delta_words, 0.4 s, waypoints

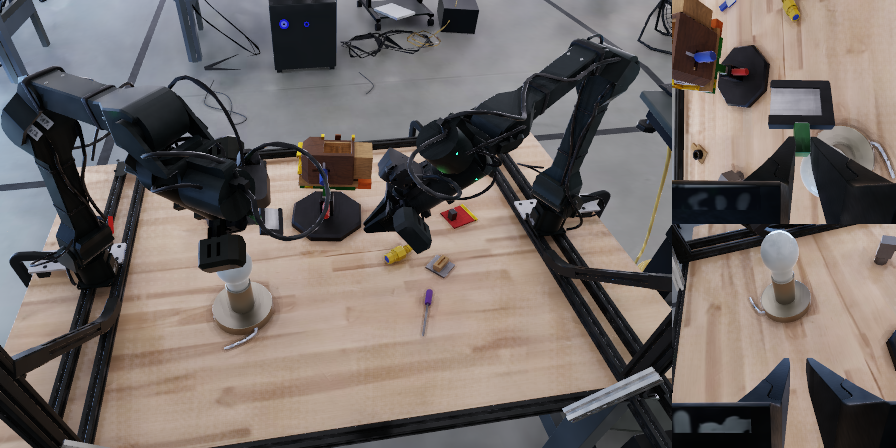R 55 517 545, -76 64 -4, 3 10 99, 10. L -133 475 516, 36 82 46, 8 46 -88, 9. Camera 726, 0 69 73, 100 0 0

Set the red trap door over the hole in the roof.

R right 0 close 1 L left 7 up 8 away 13 tipnear 10 ccw 15 tipright 6 close 9
